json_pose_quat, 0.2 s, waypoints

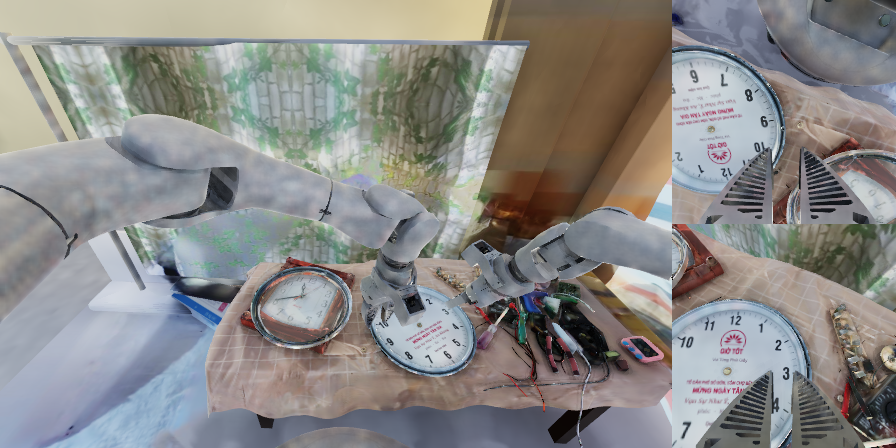R 555 -306 82, 42 20 -89, 49 -87 4, 25. L 474 -77 107, 17 5 -98, -37 93 -1, 36. Base. Camera 41 26 674, 84 0 -55, 0 -100 1
{"right": {"position": [0.555, -0.306, 0.082], "rotation": [0.043, -0.938, -0.252, -0.233], "gripper": 0.025}, "left": {"position": [0.474, -0.077, 0.107], "rotation": [0.089, -0.187, 0.978, 0.010], "gripper": 0.036}, "base": [0.000, 0.000, 0.000]}

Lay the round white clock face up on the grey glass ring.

{"right": {"position": [0.564, -0.338, 0.071], "rotation": [0.037, -0.957, -0.183, -0.221], "gripper": 0.026}, "left": {"position": [0.471, -0.094, 0.080], "rotation": [0.088, -0.174, 0.981, 0.009], "gripper": 0.037}, "base": [0.000, 0.000, -0.001]}
